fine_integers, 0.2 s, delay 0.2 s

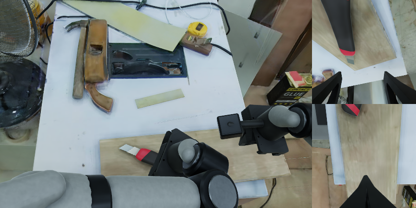R 434 -212 147, 1 18 -98, 100 0 1, 0. L 404 -16 128, 16 34 -93, -89 45 1, 57. Camera 240 59 713, 47 -12 -87, -8 -99 9
43448,-21223,14675,-21306,-21329,-1947,0,40358,-1593,12800,-14666,23950,2988,5695

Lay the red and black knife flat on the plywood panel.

43450,-21229,14678,-21323,-21321,-1938,0,40476,-1605,13031,-14706,23776,2870,5793
